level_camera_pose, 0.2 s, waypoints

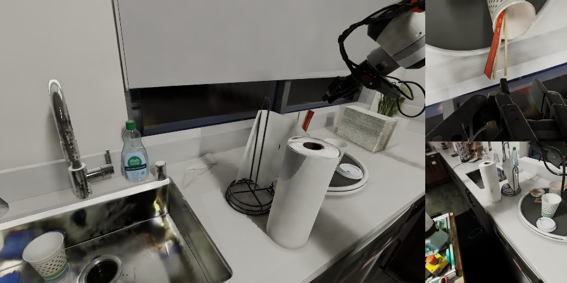R 454 175 786, -44 77 46, -88 -28 -38, 32. Camera 475, 2 43 90, 100 -5 0
R614544446456577546412472462032

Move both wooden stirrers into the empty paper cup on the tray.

R611554450454577545413471461032
